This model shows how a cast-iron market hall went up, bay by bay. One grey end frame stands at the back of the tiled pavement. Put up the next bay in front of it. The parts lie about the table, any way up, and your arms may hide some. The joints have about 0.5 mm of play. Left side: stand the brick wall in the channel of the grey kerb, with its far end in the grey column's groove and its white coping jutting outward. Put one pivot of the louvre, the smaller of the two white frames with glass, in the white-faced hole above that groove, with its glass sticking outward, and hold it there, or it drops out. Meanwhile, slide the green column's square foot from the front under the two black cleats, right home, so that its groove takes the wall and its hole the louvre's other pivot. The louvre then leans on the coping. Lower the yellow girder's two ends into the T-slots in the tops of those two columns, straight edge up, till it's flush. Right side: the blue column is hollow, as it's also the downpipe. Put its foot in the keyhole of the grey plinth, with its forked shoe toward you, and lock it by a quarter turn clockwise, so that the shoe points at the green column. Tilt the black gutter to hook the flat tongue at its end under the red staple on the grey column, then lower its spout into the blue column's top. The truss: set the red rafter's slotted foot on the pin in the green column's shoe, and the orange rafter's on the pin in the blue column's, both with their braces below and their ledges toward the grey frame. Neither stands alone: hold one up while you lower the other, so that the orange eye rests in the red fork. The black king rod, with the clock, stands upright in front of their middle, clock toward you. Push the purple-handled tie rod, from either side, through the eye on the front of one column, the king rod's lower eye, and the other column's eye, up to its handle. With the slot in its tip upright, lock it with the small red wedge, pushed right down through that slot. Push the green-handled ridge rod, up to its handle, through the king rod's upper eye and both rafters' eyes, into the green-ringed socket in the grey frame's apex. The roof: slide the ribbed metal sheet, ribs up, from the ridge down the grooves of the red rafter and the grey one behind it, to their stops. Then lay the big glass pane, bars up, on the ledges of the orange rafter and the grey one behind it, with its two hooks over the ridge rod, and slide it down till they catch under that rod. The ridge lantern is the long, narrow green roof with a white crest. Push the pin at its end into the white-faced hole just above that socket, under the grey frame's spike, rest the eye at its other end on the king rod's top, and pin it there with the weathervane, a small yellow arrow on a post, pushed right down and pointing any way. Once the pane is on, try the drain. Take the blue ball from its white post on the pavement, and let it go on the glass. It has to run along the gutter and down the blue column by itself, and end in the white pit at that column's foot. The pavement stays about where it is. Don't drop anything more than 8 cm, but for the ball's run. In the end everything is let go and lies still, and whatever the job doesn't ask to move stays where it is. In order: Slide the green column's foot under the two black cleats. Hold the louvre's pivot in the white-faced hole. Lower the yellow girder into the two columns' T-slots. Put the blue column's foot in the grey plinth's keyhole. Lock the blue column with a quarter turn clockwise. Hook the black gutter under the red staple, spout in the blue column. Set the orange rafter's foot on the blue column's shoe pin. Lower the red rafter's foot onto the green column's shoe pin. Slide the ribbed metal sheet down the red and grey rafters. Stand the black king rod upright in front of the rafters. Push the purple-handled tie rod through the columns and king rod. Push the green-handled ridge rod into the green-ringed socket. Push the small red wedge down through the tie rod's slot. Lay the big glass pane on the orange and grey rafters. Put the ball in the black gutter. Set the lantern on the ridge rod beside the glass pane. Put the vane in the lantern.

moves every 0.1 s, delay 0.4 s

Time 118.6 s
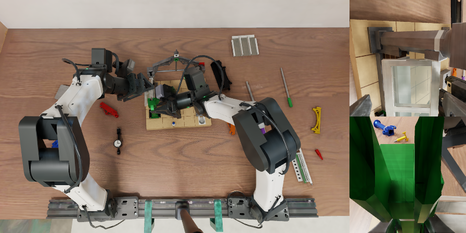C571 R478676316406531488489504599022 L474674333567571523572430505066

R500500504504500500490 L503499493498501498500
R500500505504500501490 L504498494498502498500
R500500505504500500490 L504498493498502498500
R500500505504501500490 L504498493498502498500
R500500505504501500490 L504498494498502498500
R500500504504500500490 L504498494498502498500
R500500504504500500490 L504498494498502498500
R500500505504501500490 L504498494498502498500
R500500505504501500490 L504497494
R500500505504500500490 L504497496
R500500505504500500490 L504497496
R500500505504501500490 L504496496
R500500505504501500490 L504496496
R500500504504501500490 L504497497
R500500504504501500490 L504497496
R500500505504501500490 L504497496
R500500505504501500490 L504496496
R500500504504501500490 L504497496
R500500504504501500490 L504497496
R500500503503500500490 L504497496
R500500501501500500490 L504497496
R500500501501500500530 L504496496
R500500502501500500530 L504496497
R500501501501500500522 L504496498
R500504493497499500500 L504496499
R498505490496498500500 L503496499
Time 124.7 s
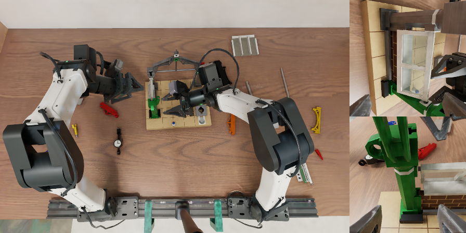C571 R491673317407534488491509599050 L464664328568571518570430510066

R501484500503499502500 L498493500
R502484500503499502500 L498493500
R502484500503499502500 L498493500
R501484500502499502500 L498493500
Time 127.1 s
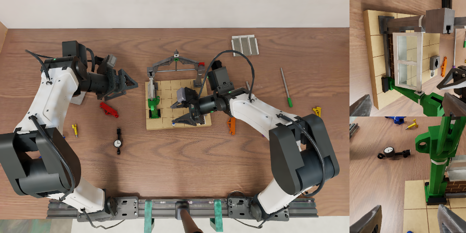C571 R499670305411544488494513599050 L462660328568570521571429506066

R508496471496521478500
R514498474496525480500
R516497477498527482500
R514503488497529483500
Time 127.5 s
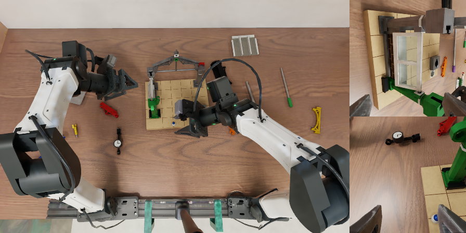C571 R500666295420560496503510599050 L462660328568570521571429506066

R511509497496529484500
R507517508495530485460
R502517514496531486460
R497515519498531487471
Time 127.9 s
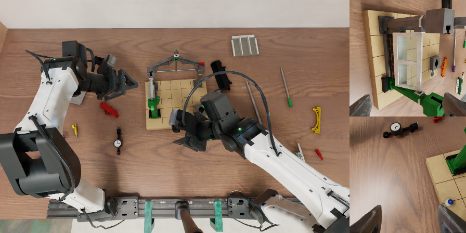C571 R501661287431571512524506597050 L462660328568570521571429506066

R493509523500531489489
R491504524504532492500
R490501523506532493500
R489500521508532495500
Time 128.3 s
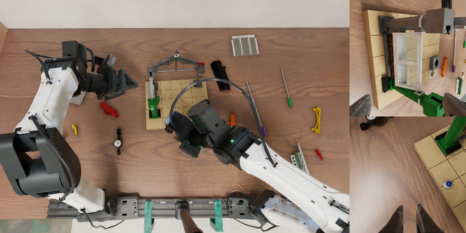C571 R499667288447581524548506588001 L462660328568570521571429506066

R488498521509532497500
R488496519511531499500
R487493517513531501500
R486491514514530503500
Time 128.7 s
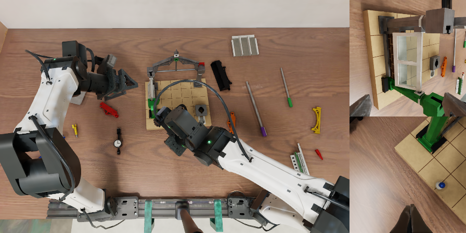C571 R494670293462584538569499573000 L462660328568570521571429506066

R485489512516529504500
R485491512517527506500
R484493513518525508500
R488503517519520508500
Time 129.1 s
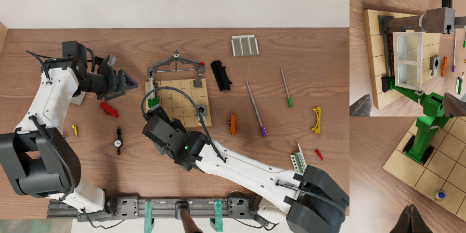C571 R487671296474581553584492553000 L462660328568570521571429506066

R491511521519516508500
R502520521518512506500
R514530516515510501500
R520528509509508496500
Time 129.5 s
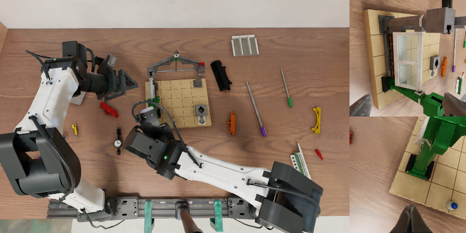C571 R478672299480569569594494533000 L462660328568570521571429506066

R521525508509507495500
R519519508510507497500
R520521506509507495500
R521520503506506493500
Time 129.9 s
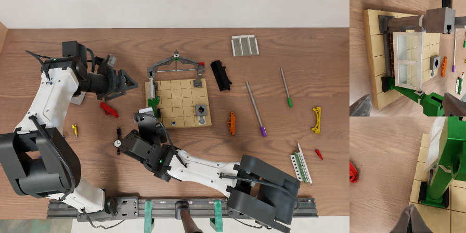C571 R475677305478555581597503525000 L462660328568570521571429506066

R520515504505505494500
R518511505505505495500
R519512506504505494500
R520514507504505494500
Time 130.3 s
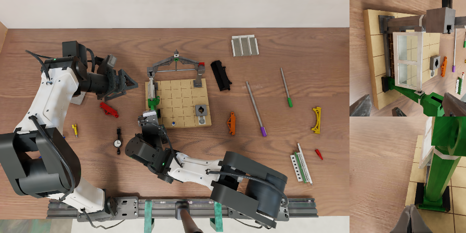C571 R476682307478547586597505522000 L462660328568570521571429506066

R519512509503505494500
R518511509501504493500
R516508506501504493500
R514506504501503494500
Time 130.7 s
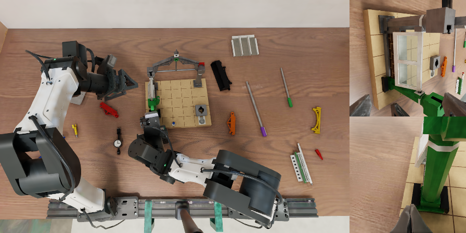C571 R476682308478542588597507521000 L462660328568570521571429506066

R512506502501503494500
R512507501500503495500
R512507501500503495500
R512507501500503495500
